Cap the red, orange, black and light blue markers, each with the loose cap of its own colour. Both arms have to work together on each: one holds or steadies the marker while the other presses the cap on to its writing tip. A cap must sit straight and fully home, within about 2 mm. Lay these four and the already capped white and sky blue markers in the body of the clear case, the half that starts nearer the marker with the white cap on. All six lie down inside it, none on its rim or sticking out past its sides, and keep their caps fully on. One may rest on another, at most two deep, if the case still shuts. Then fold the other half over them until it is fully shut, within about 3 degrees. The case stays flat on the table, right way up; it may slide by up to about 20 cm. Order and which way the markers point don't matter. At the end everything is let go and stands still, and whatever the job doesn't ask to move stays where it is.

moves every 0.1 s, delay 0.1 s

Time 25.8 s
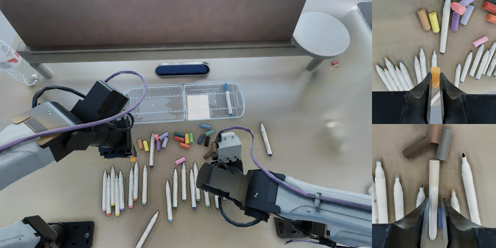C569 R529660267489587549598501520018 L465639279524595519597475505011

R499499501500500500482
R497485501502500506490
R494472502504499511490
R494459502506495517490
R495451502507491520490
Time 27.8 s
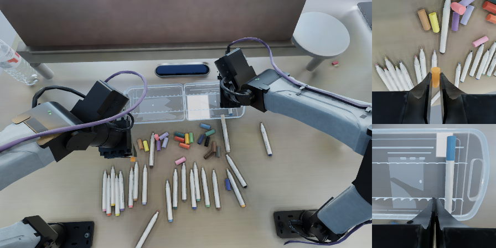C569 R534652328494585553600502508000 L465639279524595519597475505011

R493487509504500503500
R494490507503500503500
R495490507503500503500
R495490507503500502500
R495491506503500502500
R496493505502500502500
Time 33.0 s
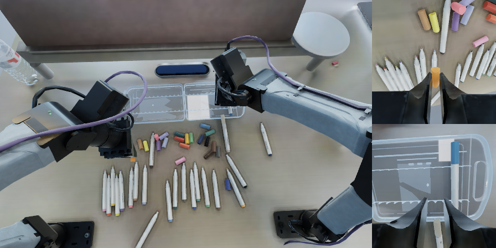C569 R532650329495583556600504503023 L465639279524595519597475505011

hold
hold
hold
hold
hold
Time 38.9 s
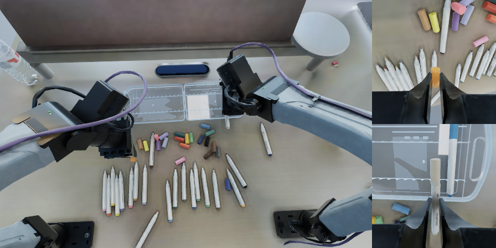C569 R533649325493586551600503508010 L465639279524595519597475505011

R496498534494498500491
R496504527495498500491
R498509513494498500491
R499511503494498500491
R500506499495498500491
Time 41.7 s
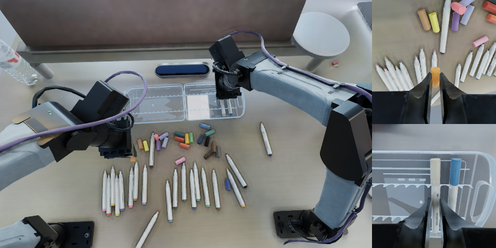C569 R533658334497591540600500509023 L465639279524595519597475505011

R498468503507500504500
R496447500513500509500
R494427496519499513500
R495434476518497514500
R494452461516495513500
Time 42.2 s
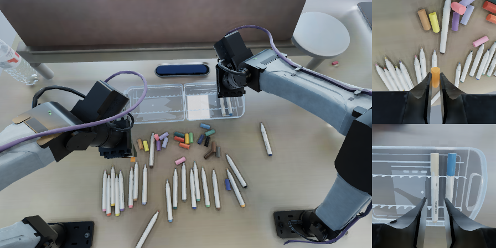C569 R534645332491586549599505509024 L465639279524595519597475505011

R495478444511494510500
R492492435508493509500
R493494431507493510500
R494490432508495512500
R496490432509496513500
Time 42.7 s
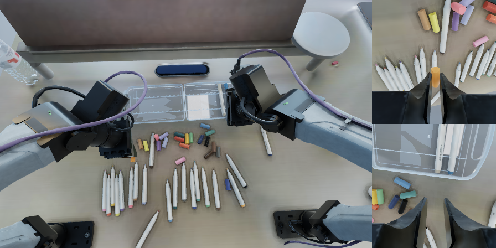C569 R536644304480584551597510521024 L465639279524595519597475505011

R497493431508497513500
R501496432507499511500
R504498435507501510500
R504505438505499506500
R506514439503496502500
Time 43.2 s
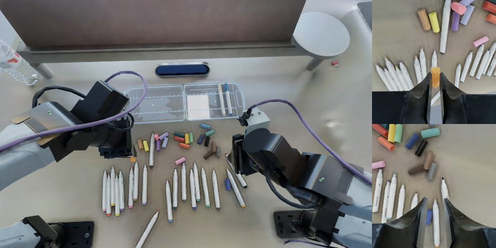C569 R535643273463577552592520534024 L465639279524595519597475505011

R507523458500498495500
R510529475499500490500
R510524493500504490500
R510520499501504492500
R508511501502503496500
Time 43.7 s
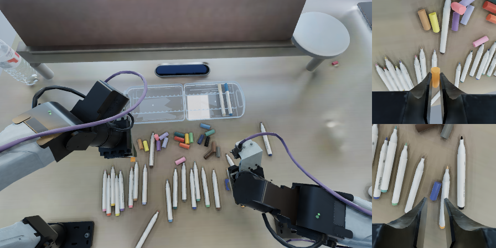C569 R535652261468583546591513540024 L465639279524595519597475505011

R507505502503503499500
R506503502503503499500
R506503502503503499500
R506503502503503499500
R506503502503503500500
R506503502503503500500
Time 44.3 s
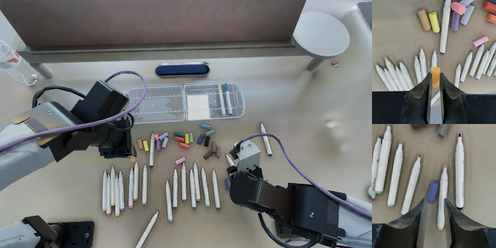C569 R536652261470583547591511539024 L465639279524595519597475505011

R504502501
R500498501
R498497501
R498497501
R498498501
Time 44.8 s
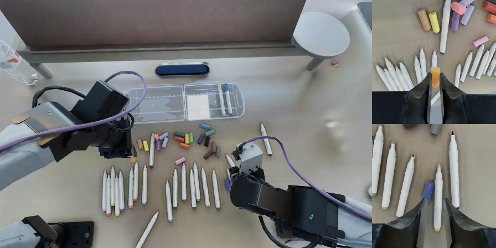C569 R537653261472582549592509537024 L465639279524595519597475505011

hold
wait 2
R499506500498500497494
R501513499497501494494
R502518499496501492500
R502518499496501491500
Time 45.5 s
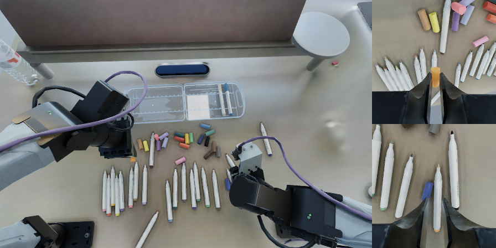C569 R538656261475584548593506537019 L465639279524595519597475505011

R500512499497501494500
R498508500497501495500
R496503500498501498500
R495501501
R494499501
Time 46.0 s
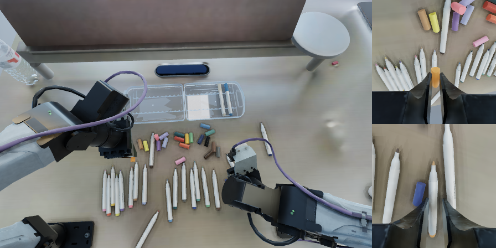C569 R540660260481586547593501536019 L465639279524595519597475505011

R495499501
R495499501
R495499501
R495499500
R496499500
R498499499
hold
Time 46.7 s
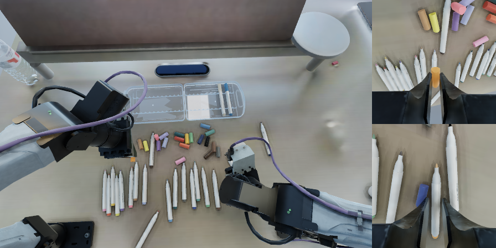C569 R538660261481587546593501536019 L465639279524595519597475505011

hold
hold
R500500499499499500482
R501500498499499499482
R501500498499499499490
R501500499499499499490
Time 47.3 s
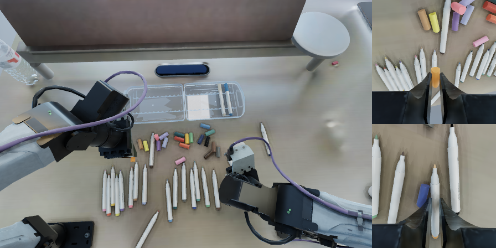C569 R538659261481587546593502536011 L465639279524595519597475505011

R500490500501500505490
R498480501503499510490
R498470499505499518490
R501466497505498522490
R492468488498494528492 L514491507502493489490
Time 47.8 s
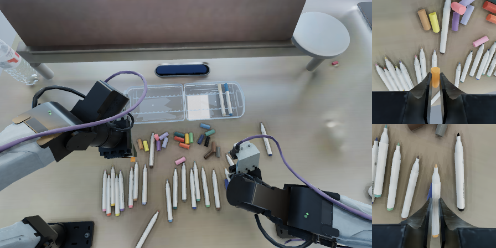C569 R535651261468581548592514537004 L465639279524595519597475505011

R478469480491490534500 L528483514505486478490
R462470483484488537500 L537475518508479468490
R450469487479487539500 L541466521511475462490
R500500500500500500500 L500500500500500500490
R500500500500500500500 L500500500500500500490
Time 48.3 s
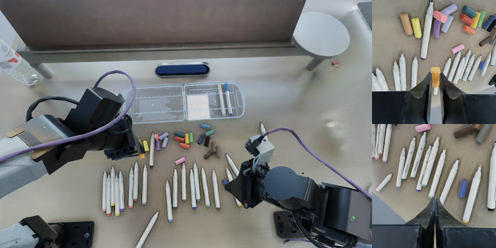C569 R527639258436568536577553536000 L471637282538588530587455521011

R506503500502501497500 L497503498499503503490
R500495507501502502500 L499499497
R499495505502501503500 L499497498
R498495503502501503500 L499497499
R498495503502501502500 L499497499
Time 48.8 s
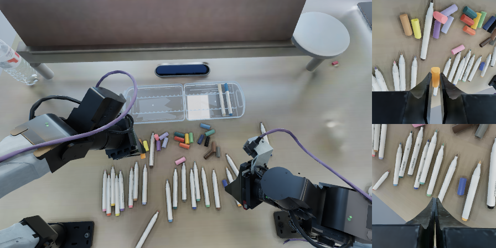C569 R529641257440571536579549537000 L471639282536590526589459520011

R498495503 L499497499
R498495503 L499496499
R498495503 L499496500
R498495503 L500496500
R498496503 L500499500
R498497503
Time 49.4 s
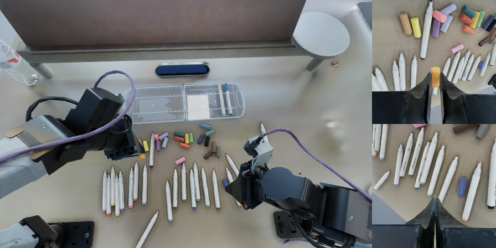C569 R529641257439571536579549537000 L470638281536589527588458520011

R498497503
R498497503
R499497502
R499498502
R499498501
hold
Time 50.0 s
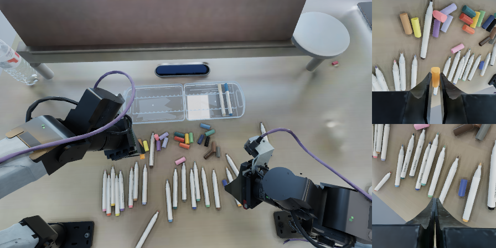C569 R528640257439570537579549537000 L470638281536589527589458520011

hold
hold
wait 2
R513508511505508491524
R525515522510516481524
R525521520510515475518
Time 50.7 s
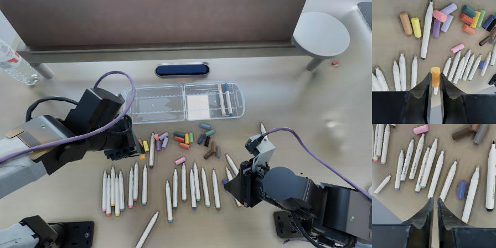C569 R530639261443569545582545535023 L470638281536589527589458520011

R522527512508511471500
R518534504502506472500
R517535500499504475500
R516528499498503481500
R514523496498502485500
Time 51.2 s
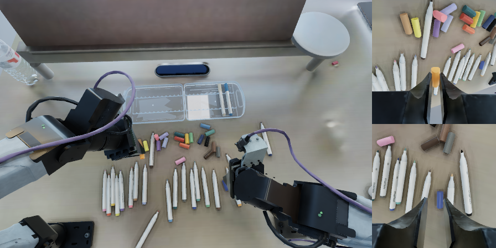C569 R532648265467578552594520529023 L470638281536589527589458520011

R513517495498501489500
R512513495498501491500
R512511495498500492500
R512511495498500492500
R513511495498500492500
R513511495498500492500
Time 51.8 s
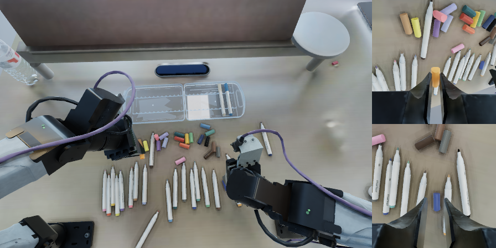C569 R532650265470580553594517529023 L470638281536589527589458520011

R511510495498500493500
R508507496499500495500
R505504497
R503502499
R502502500
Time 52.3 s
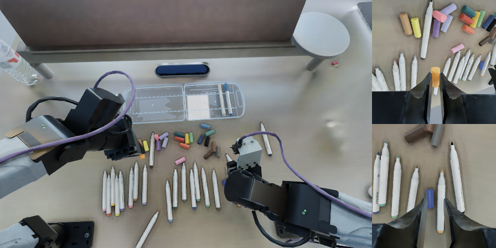C569 R535652264475582551595511529023 L470638281536589527589458519011

hold
hold
R503509497498501497494
R505517493496501495494
R507521492496501492500
R507521493496500492500
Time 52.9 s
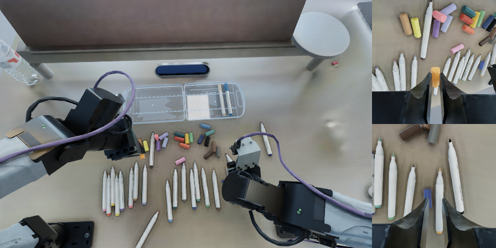C569 R536655263479584550596508528018 L470638281536589527589458519011

R507517495497500493500
R506513497498500495500
R504508498499500497500
R503505498
R502504498
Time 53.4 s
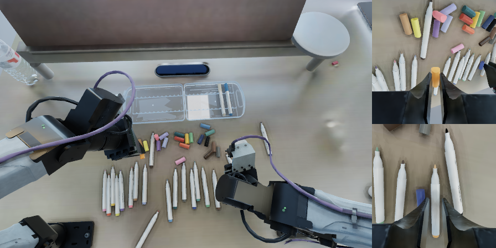C569 R537659262484586548596502527018 L470638281536589527589458519011

R502503498
R502503498
R502503499
R502503499
R503503499
R502502499
R502502499
R502502500
R502501500
hold
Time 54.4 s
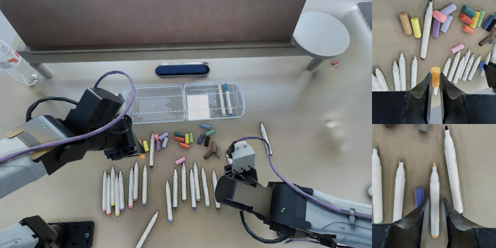C569 R537660261485587548596502527018 L470638281536589527589458519011

hold
hold
R500500500500500500482
R500500500500500500482
R499493500500500504490
R497486501502500508490
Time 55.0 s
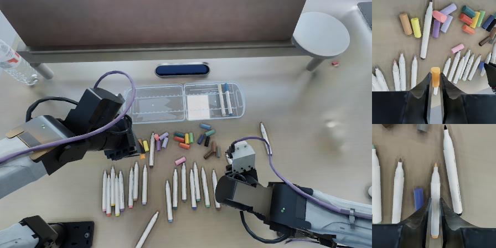C569 R538660261485586548596501527011 L470638281536589527589458519011

R498484501502500509490
R496483501502500509490
R496488501501500506490
R497493500500499503490
R498495500
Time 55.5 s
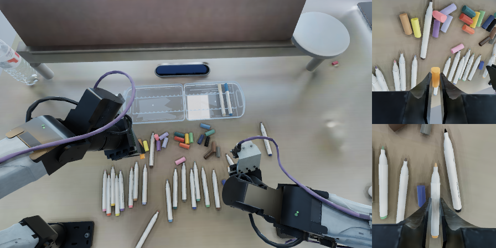C569 R537656262479584550596507527011 L470638281536589527589458519011

R498495500
R498495500
R498495500
R498496500
R498497499
R499499499
hold
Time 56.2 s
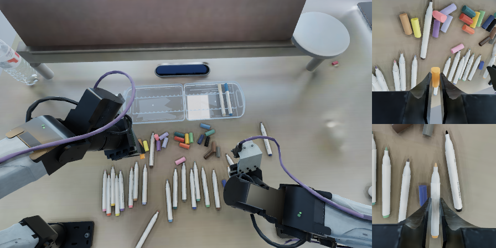C569 R537655262478584550596509528011 L470638281536589527589458519011

hold
hold
R495487500501500507490
R492474501503500514490
R474458493498494528490
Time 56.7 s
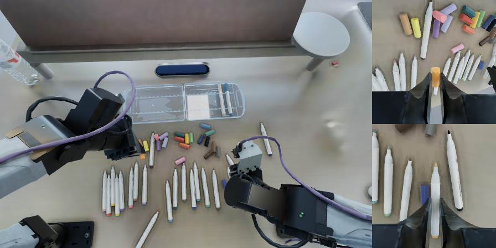C569 R536652262472582551595514529011 L470638281536589527589458519011

R458452485492489537490
R450458484486485541490 L513488510504492489490
R446463485482484542490 L526476519508485478490
R447466488481483542490 L531468521511478469490
R446460488481482544490 L533460521514475464490
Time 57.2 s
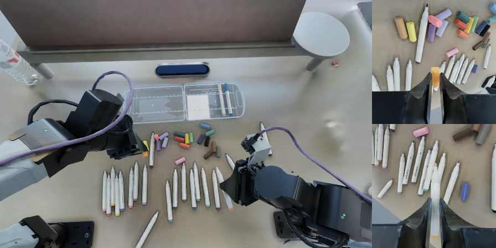C569 R524639259435568534576557531011 L473638284542584535581448527011

R450464492483484540490 L533459516516475463490
R456470496484487535490 L532461515517475464490
R464483499489491525490 L529469512516477468490
R469490502492494518490 L526472510515480471490
R473491500496496513490 L528481503511487478490
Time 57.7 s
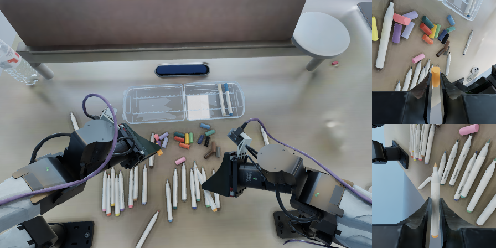C569 R511637258415550515552582523011 L483636283554562556554423533011

R477492500498497510490 L529489497508494483490
R483489499499498509490 L529491496506499488490
R487489499500498507490 L525496496503501492490
R489489498500498507490 L520492496503501494490
R490491498499498506490 L517488494503502494490
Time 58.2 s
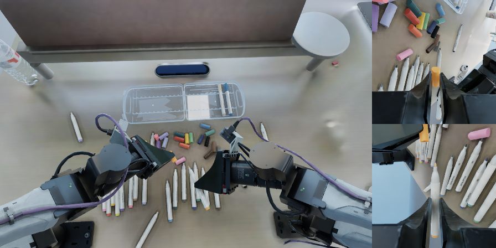C569 R508637259413547514549584522011 L492638278560555558548417529011

R490491498499498506490 L512486498503500494490
R491492497499498505490 L508487502502499495490
R492493497500498504490 L505489505502498495490
R494493498500498504490 L505489505502498496490
R496495500 L505489505502498496490
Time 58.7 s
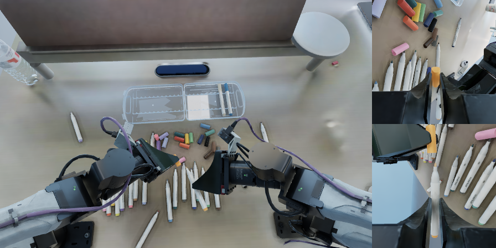C569 R506636258411544512546586522011 L494637276562554557547416527011

R498497501 L504490505502498496490
R499498502 L504490504501498496490
L504491503501499497490
L503493502
L503495502
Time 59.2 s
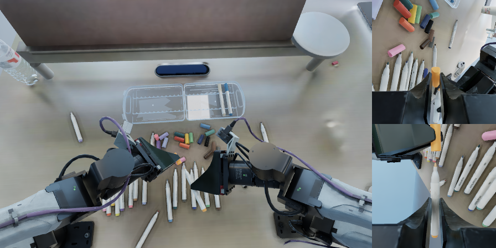C569 R506635258410543511544587523011 L494636277562552559545415527011

L503495501
L503496501
L502497501
hold
hold
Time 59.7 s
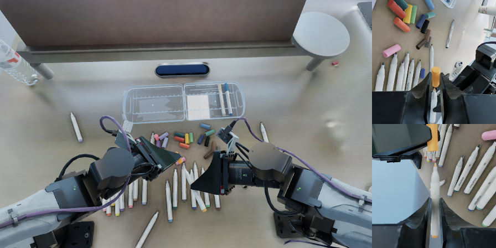C569 R506635258410543511544587522011 L495634278563550559543414527011

L499502500
L499502500
L499502500
L499502500
hold
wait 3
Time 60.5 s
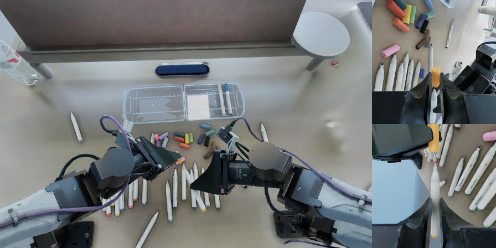C569 R506635258410542511544587523011 L495634278563550559544414527011

hold
hold
L501502498
L502502497
L502502498
L501501498
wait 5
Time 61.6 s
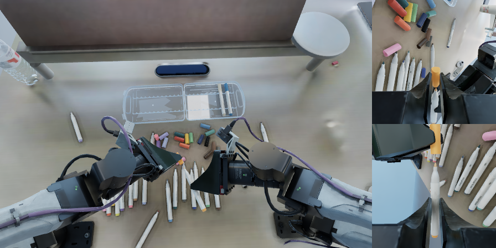C569 R506635258410543511544587523011 L496635277563551558544414527011

hold
L502500497500501500490
L504500495
L505500492500503500490
L505500492500503500490
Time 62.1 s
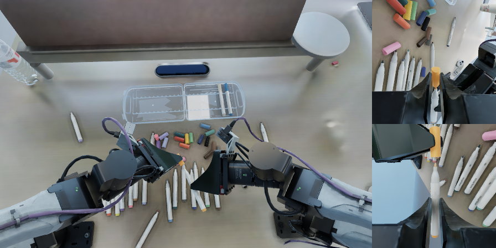C569 R506635258410543511544587522011 L497635275564551558545414526011

L504500493
L504500494500503500490
L502500496
L501500499
hold
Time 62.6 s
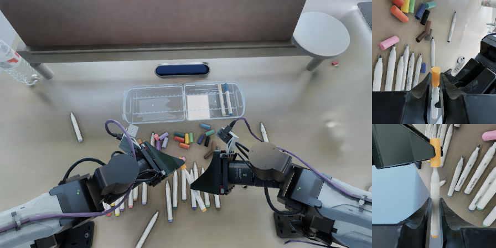C569 R506635258410543511544587522011 L498635274565551556545414525011

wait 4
L504500492500503500490
L508500486500505500490
R497500506501503500490 L513500476498509499490
R494500513503505501490 L515501470497513498490
R495499513503505501490 L511501478497510499490
R495497512503505502490 L509498482497509498490
R496494511504505503490 L508495484498508497490
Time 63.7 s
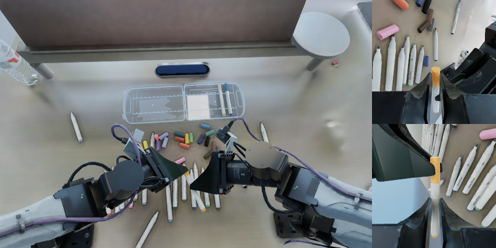C569 R505637258411544510545586522011 L500637269567552552548415524011

R496494511504505503490 L509495484498508497490
R496494511504505503490 L509495484498508497490
R496494511504505503490 L508495484498508497490
R496494511504505503490 L508495484498508497490
R496494511504505503490 L508495485498507497490
R499494504503502502490 L504494494500503498520
R502494498502500501490 L499494504502499499520
R502494498 L499494504502499498517
R503494496 L496495510502496499500
R503494497 L485494504501495502500
